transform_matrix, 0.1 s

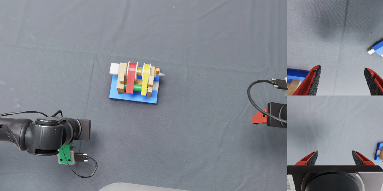R 333 -247 186, 1 18 -98, 2 98 18, 80. L 302 231 69, 23 -3 -97, -4 100 -5, 55. Camera 206 41 921, 22 2 -97, 9 -100 0
right matrix: -1.000 0.023 0.007 0.333 0.024 0.983 0.180 -0.247 -0.003 0.180 -0.984 0.186; gripper: 0.080
left matrix: -0.972 -0.043 0.230 0.302 -0.053 0.998 -0.035 0.231 -0.228 -0.046 -0.973 0.069; gripper: 0.055

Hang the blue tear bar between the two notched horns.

left matrix: -0.980 0.067 0.189 0.302 0.068 0.998 0.000 0.245 -0.188 0.013 -0.982 0.067
